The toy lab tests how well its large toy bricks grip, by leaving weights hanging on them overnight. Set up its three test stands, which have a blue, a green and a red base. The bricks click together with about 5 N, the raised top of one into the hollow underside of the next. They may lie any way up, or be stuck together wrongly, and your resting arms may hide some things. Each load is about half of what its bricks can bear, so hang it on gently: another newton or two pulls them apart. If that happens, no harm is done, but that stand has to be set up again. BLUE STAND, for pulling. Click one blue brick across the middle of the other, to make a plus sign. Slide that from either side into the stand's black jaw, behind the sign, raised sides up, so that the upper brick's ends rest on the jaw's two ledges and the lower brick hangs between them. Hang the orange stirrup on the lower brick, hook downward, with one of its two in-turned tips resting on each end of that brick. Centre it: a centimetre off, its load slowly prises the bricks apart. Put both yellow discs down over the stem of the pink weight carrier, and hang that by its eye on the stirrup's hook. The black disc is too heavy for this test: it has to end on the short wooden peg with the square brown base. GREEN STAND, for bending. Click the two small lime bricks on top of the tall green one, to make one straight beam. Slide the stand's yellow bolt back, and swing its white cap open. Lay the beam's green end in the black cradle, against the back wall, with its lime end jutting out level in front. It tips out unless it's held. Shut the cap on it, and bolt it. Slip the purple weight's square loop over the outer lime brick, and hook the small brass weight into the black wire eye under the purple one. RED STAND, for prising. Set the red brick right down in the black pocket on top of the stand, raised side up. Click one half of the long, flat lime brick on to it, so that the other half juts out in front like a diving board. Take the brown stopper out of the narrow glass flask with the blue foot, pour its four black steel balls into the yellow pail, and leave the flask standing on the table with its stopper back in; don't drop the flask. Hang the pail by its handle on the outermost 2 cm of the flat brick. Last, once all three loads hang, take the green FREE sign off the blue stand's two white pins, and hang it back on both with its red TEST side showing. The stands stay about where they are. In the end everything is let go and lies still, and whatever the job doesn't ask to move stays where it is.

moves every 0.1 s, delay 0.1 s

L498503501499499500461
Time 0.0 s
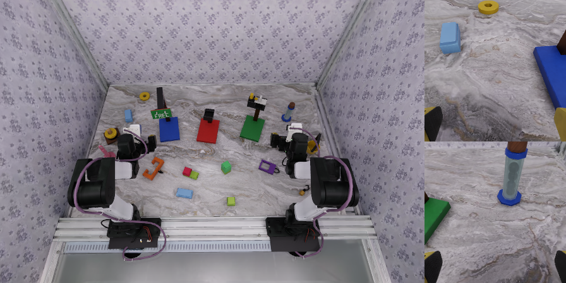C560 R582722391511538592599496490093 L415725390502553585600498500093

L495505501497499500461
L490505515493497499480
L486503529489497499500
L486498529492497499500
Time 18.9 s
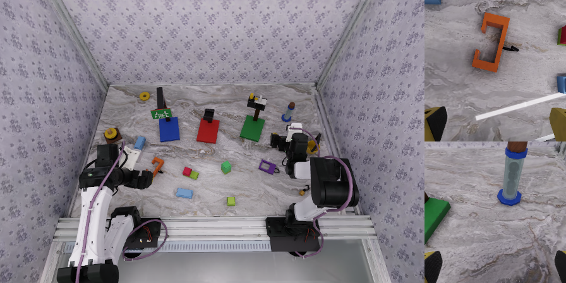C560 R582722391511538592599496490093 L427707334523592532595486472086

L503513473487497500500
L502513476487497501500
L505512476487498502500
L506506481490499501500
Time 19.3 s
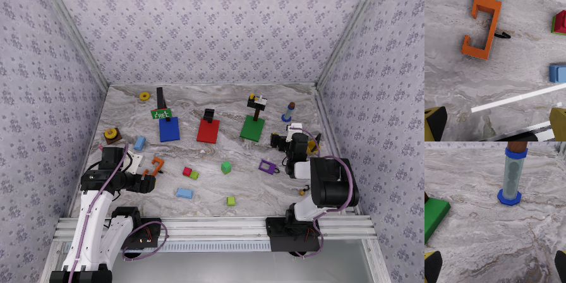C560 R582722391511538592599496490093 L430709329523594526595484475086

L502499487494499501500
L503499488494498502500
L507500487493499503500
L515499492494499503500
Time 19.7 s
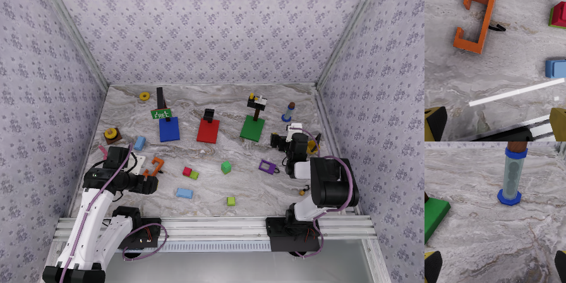C560 R582722391511538592599496490093 L432709328523595523595483475086

L519498499496497503500
L524499502497494504500
L528500505498493504500
L533501504500491505500
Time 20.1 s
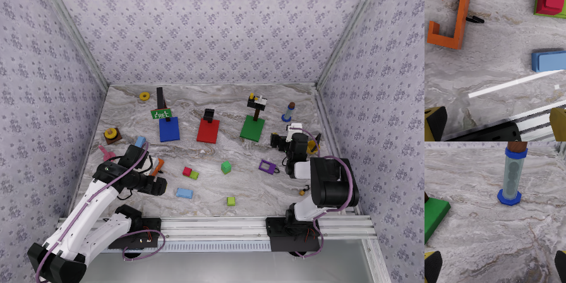C560 R582722391511538592599496490093 L440711326521597514595484473086

L535501503502490505500
L525498504504491503500
L525497501506490501500
L527498498508491501500
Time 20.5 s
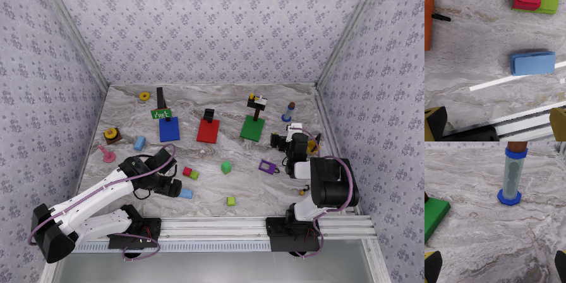C560 R582722391511538592599496490093 L452714325514598511597489477086

L525497496507494501500
L525499495507494501500
L525499494508493500500
L522506489507495502500
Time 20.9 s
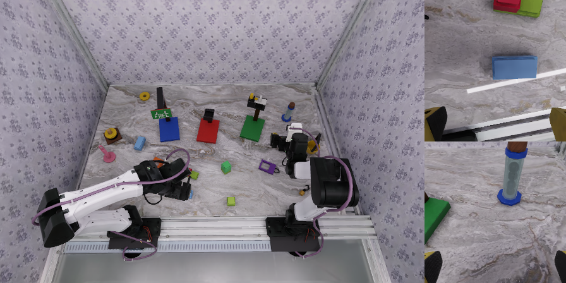C560 R582722391511538592599496490093 L462716321512598515597492477086

L515510489507495502500
L506508495506495502500
L499503499505496501500
L493501501504497502500
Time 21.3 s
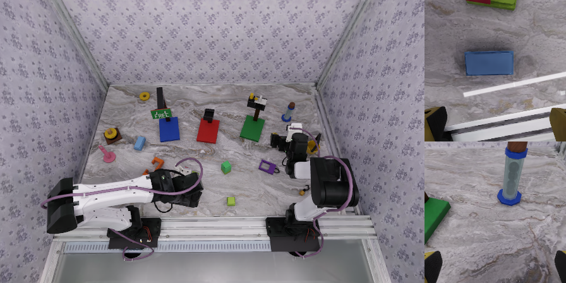C560 R582722391511538592599496490093 L468718318512597519597492479086

L494504499504499503500
L496508497504500504500
L495509497504501504500
L491506501503499504500
